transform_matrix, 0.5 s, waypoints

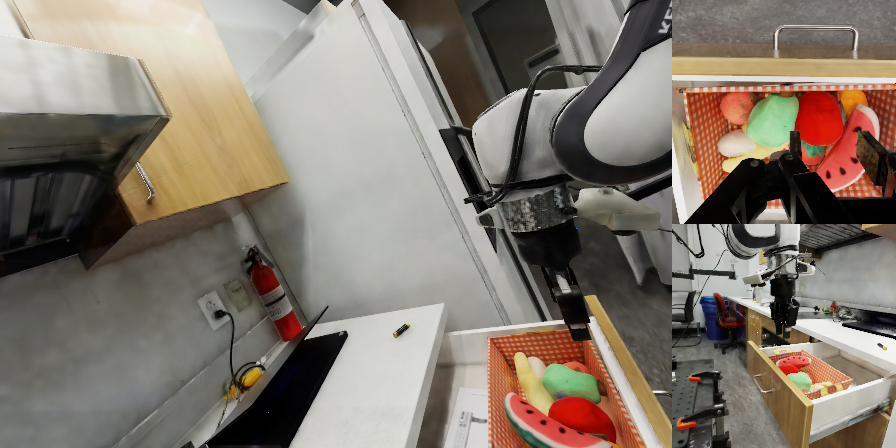R 406 -11 55, 5 0 -100, -11 99 0, 42. Camera 361 455 378, 63 -77 -8, -72 -54 -44
matrix: -0.993 -0.109 0.048 0.406 -0.109 0.994 0.001 -0.011 -0.048 -0.005 -0.999 0.055; gripper: 0.042

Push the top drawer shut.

matrix: -0.986 -0.098 -0.132 0.281 -0.094 0.995 -0.038 -0.022 0.135 -0.025 -0.991 -0.014; gripper: 0.000
